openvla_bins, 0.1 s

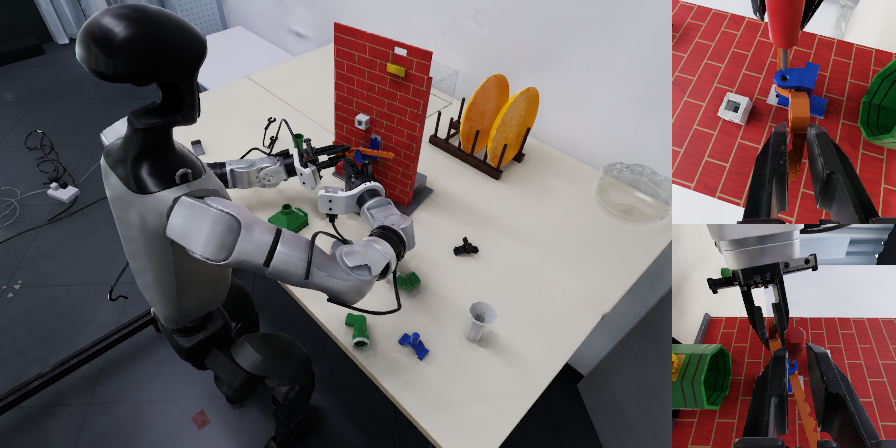R 22 -115 867, -35 -67 66, 0 -70 -71, 12. L 22 -150 928, 97 -24 -6, 23 80 56, 12. Camera 683, 0 -70 -72

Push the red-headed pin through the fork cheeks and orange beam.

128 127 128 128 128 128 0 128 128 128 128 128 128 0
